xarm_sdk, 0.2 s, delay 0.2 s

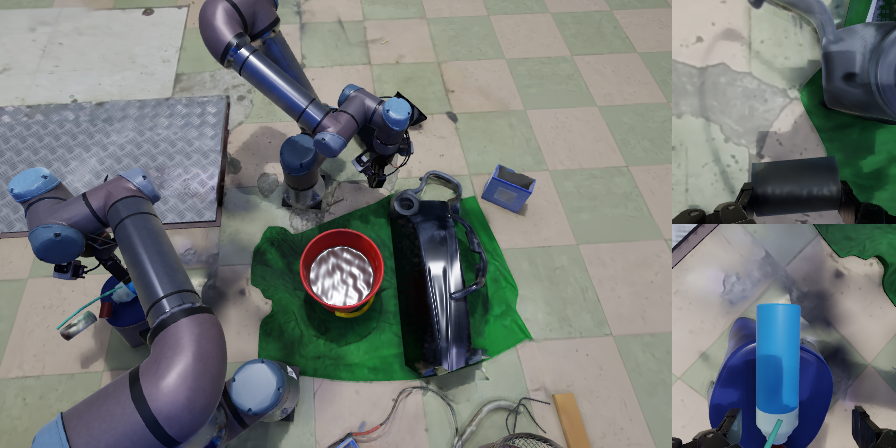R -381 -102 250, 11 -20 -97, 78 -58 21, 87. L 234 336 101, -12 0 -99, 17 -99 -2, 67. Camera 179 -367 1136, -4 45 -89, 100 9 0
right.set_servo_cartesian([-380.6, -102.0, 249.8, 168.0, 5.5, 52.1])
right.set_gripper_position(848)
left.set_servo_cartesian([234.0, 336.4, 101.4, -179.1, 7.0, 9.6])
left.set_gripper_position(653)

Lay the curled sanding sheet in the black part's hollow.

right.set_servo_cartesian([-380.6, -102.4, 254.8, 168.1, 5.5, 52.1])
right.set_gripper_position(850)
left.set_servo_cartesian([250.8, 495.7, 107.6, -176.5, 7.4, 43.6])
left.set_gripper_position(263)
